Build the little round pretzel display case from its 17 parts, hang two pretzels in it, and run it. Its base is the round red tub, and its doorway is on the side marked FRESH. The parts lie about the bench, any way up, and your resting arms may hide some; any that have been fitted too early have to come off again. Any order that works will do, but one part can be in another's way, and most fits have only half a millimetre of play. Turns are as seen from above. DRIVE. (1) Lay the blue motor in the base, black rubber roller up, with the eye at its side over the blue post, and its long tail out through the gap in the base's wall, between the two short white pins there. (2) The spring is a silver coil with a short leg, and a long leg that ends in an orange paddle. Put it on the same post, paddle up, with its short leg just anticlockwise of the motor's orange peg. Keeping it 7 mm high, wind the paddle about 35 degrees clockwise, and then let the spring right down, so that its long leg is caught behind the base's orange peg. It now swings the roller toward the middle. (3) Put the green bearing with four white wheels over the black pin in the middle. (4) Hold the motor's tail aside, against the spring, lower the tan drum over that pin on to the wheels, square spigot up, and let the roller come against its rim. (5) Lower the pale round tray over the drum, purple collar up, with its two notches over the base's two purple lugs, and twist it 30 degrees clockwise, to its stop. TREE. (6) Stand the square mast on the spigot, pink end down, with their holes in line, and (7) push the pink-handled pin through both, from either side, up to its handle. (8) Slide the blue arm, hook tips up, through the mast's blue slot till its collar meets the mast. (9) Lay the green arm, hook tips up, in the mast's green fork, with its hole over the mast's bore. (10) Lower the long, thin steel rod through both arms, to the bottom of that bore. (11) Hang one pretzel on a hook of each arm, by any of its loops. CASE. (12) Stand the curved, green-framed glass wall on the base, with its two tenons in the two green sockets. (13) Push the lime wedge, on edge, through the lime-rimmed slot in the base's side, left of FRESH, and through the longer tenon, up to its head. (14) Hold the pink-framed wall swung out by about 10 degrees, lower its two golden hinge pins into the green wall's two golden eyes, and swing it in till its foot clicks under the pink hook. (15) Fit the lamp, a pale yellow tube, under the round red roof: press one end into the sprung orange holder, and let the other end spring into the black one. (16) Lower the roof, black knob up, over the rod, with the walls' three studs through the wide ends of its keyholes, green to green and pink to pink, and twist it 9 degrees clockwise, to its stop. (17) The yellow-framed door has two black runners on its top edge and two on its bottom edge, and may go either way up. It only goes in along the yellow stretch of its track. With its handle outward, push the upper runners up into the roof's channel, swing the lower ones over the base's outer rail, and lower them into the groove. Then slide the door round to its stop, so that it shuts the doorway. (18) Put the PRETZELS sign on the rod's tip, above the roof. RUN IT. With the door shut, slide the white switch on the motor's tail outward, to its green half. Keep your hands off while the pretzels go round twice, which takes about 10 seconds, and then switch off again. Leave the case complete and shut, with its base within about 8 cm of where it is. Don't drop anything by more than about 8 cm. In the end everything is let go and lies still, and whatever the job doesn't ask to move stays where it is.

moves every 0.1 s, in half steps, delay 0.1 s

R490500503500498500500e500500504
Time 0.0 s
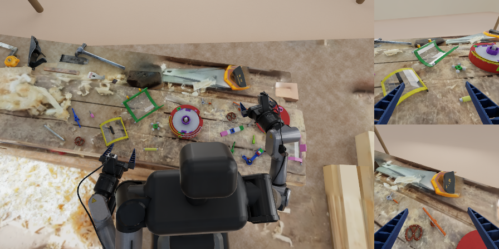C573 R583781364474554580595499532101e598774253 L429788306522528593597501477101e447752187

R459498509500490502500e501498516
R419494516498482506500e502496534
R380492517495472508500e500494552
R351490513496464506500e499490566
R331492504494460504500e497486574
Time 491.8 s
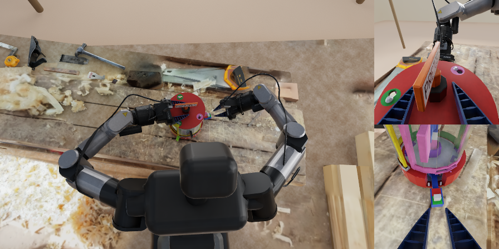C573 R541808356426567492482492598025e605734302 L504767346593524528529500404056e399737276

hold
hold
hold
hold
hold
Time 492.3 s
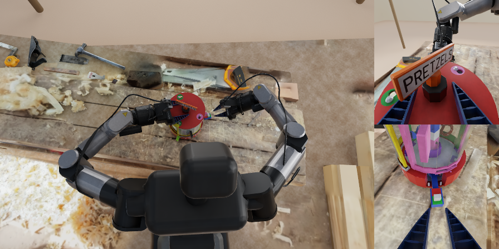C573 R541808356426567492482492598025e605734302 L504767346593524528529500404056e399737276

hold
hold
hold
hold
hold
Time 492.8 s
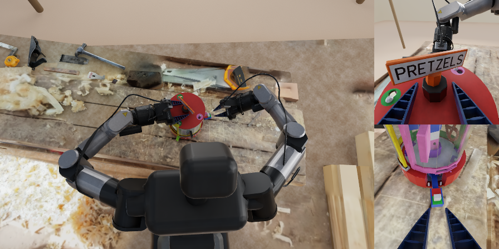C573 R541808356426567492482492598025e605734302 L504767346593524528529500404056e399737276

hold
hold
hold
hold
hold
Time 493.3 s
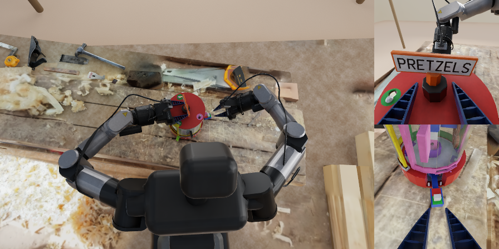C573 R541808356426567492482492598025e605734302 L504767346593524528529500404056e399737276

hold
hold
hold
hold
hold
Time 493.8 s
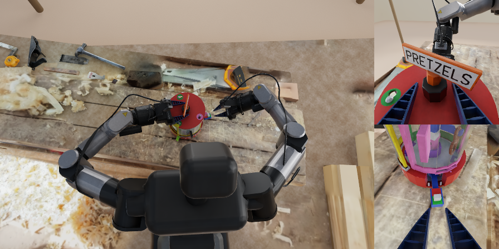C573 R541808356426567492482492598025e605734302 L504767346593524528529500404056e399737276

hold
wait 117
L500500500500500500471
L500500500500500500471
L500500500500500500482
L500500500500500500491
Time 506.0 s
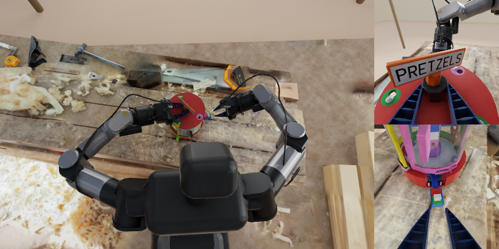C573 R541808356426567492482492598025e605734302 L504767346593524528529500404036e399737276

L500500498500500500491
L500500498500500500491
hold
hold
hold
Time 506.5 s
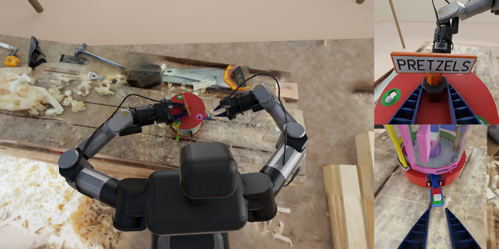C573 R541808356426567492482492598025e605734302 L504767346593524528529500404036e399737276

hold
hold
hold
R490510501500500500475
R482518501500500500475
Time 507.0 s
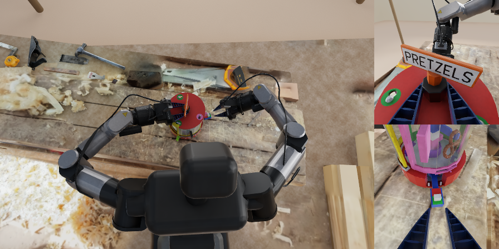C573 R541808356426567492482492598019e605734302 L504767346593524528529500404036e399737276

R480520497500500500488
R484518495
R486512493
R486506493
R486504493
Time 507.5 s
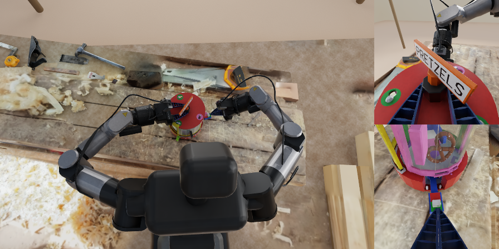C573 R537811356426567492482492598000e603736303 L504767346593524528529500404036e399737276

R486504493
R488502493
R484502493
R486502493
R483502491
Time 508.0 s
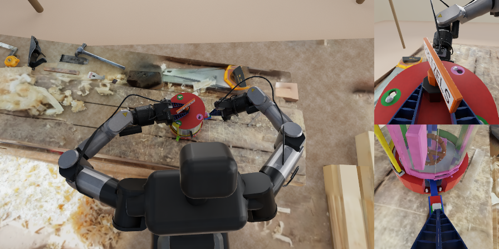C573 R535811355427567493483492598000e604735303 L504767346593524528529500404036e399737276

R481502491
R483500491
R487500491
R488502493
R490502493
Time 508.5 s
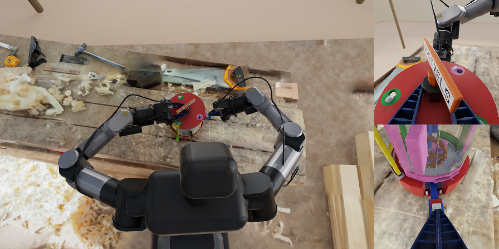C573 R533811355427568493483492598000e604735303 L504767346593524528529500404036e399737276

R490502493
R490500493
R490500493
R490500493
R490502493
R490502493
R490500493
R490500493
R490502493
R490502493
R488500493
R486500493
R485502491
R485502491
R485500491
R485500491
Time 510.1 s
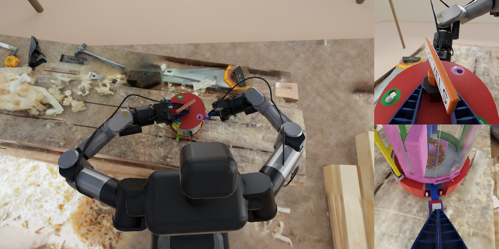C573 R533811355427568493483492598000e603735303 L504767346593524528529500404036e399737276

R486502493
R490502493
R504500496
R516498501
R532486506498500502540
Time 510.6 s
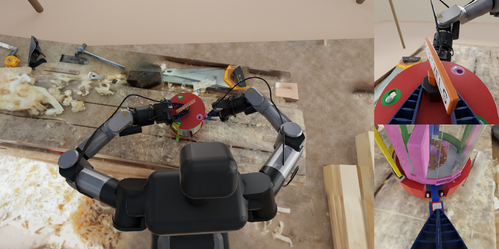C573 R532811354426567492482492598000e603735303 L504767346593524528529500404036e399737276

R543474511500500500540
R551464514500500500530
R551460514500502500510
R531476510
R512492505
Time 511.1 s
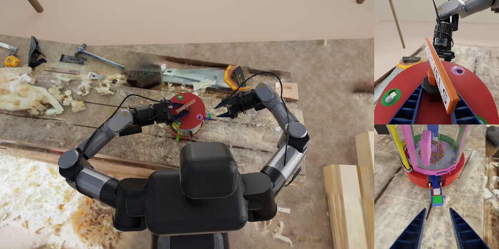C573 R543804356426567491482493598039e606732302 L504767346593524528529500404036e399737276

hold
hold
hold
L500500500500500500521
L500500500500500500521
L500500502500500500515
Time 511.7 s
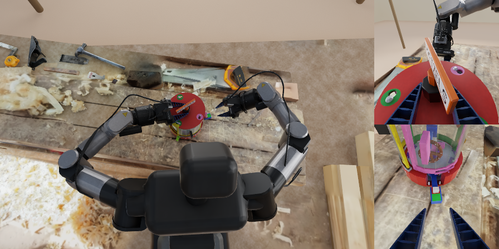C573 R544804356426567492482493598039e607731302 L504767346593524528529500404048e399737276

hold
hold
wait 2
L492498497
L484496495
L480496495
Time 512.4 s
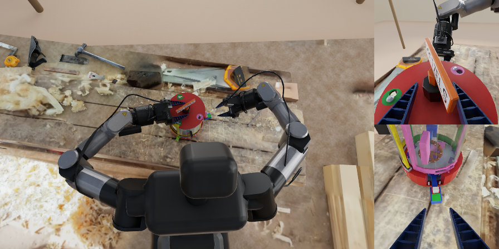C573 R544804356426567492482492598039e607731302 L503766346593524528529500404056e398737275

L482496495
L484498495
L486498495
L490498495
L490498497
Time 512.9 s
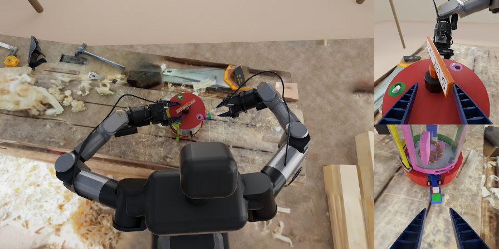C573 R544804356426567492482492598039e607731302 L499765345593524528529500404056e397735273

L490498497
L488500497
L490500497
L490500497
L492498497
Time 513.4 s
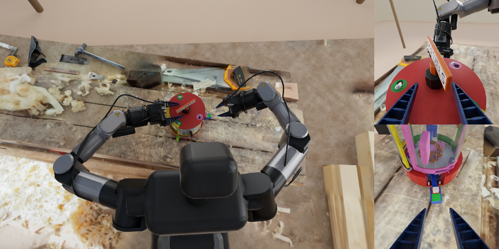C573 R544804356426567492482492598039e607731302 L497765344593524528529500404056e396735271

L492498497
L492498495
L490500495
L492500497
L492500497
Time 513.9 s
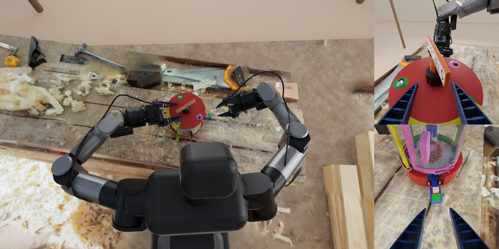C573 R544804356426567492482492598039e607731302 L495764344593524528529500404056e395734270

L490498497
L490500497
L494500498
hold
hold
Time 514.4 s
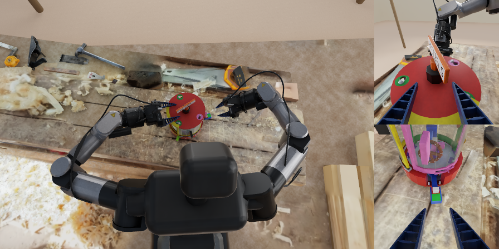C573 R544804356426567492482492598039e607731302 L493764343593524528529500404056e394734269

hold
hold
hold
hold
hold
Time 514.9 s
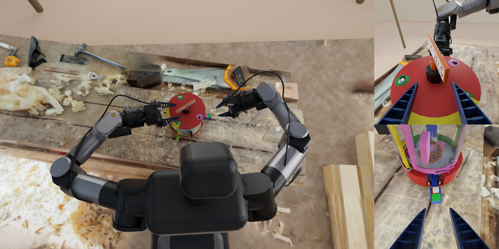C573 R544804356426567492482492598039e607731302 L493764343593524528529500404056e394734269

hold
hold
hold
hold
hold
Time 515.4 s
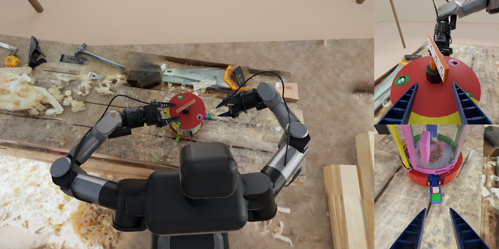C573 R544804356426567492482492598039e607731302 L493764343593524528529500404056e394734269

hold
hold
hold
hold
hold
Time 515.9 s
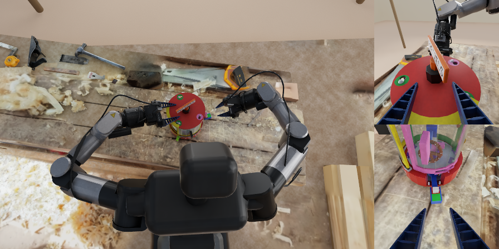C573 R544804356426567492482492598039e607731302 L493764343593524528529500404056e394734269

done
